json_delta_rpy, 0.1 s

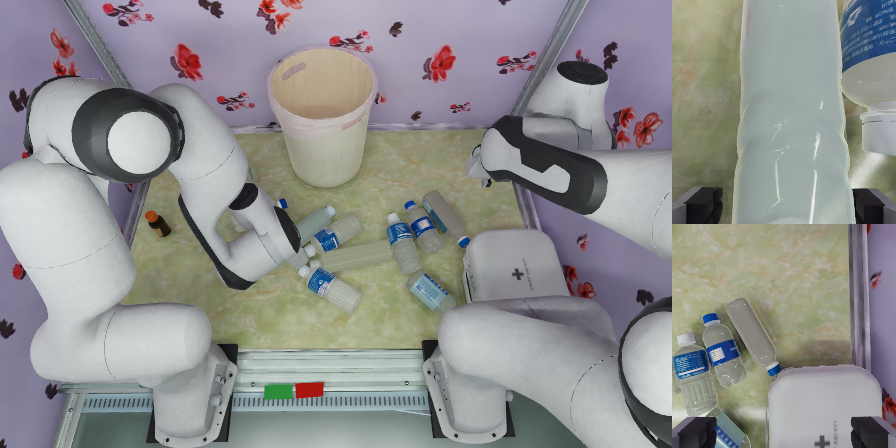R 333 -388 277, 1 0 -100, -3 -100 0, 75. L 311 120 31, 7 -16 -98, -74 -67 5, 68. Camera -127 -27 938, 48 1 -87, -1 -100 -2

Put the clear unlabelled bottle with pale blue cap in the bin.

{"right": {"grip": 1.00}, "left": {"position": {"x": 0.1, "y": -0.8, "z": -0.4}, "rotation": {"roll": 0.1, "pitch": 0.3, "yaw": 0.3}, "grip": 0.80}}
